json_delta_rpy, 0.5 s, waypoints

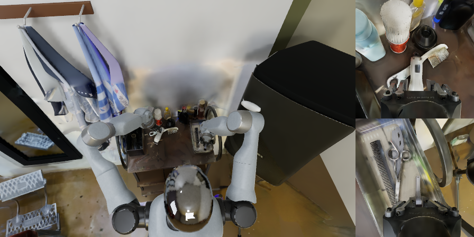R 491 -198 14, 11 -8 -99, -35 -94 4, 13. L 596 132 67, 21 -23 -95, -43 -89 13, 43. Camera -140 37 1277, 57 -3 -82, -6 -100 0

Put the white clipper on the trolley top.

{"right": {"position": {"x": -0.5, "y": 1.7, "z": 60.8}, "rotation": {"roll": 0.4, "pitch": -0.5, "yaw": -1.9}, "grip": 0.00}, "left": {"position": {"x": 0.4, "y": -0.7, "z": -2.5}, "rotation": {"roll": 0.0, "pitch": 0.0, "yaw": 0.5}, "grip": 0.41}}
